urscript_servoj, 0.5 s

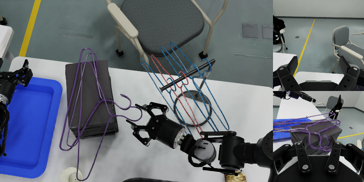R joints 80 -14 -31 91 76 30 20, 354 75 283, 38 88 -29, 92 -36 14, 55. L joints -8 41 -81 -71 -55 4 6, 484 518 272, 95 9 -29, 9 -100 0, 87. Camera 78 22 1250, 34 6 -94, 16 -99 0
servoj([1.3957, -0.2475, -0.5478, 1.5870, 1.3262, 0.5156, 0.3524]) # right
rq_move(95) # right
servoj([-0.1470, 0.7189, -1.4113, -1.2337, -0.9670, 0.0640, 0.0994]) # left
rq_move(0) # left

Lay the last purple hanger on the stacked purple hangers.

servoj([1.2431, -0.0790, -0.4115, 1.2613, 1.4236, 0.4866, 0.2213]) # right
rq_move(143) # right
